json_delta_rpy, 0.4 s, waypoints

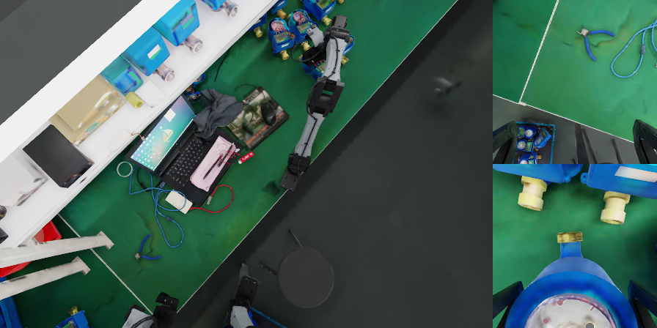R 121 -808 103, 34 -18 -92, -53 -85 -3, 91. L 272 352 299, 46 -2 -89, 0 -100 3, 98. Camera 127 -42 1223, 7 -16 -98, -92 -38 0

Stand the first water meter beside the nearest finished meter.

{"right": {"position": {"x": 1.4, "y": 4.9, "z": -22.6}, "rotation": {"roll": -0.2, "pitch": 0.3, "yaw": -0.4}, "grip": 0.51}, "left": {"position": {"x": 0.0, "y": 0.0, "z": 0.1}}}
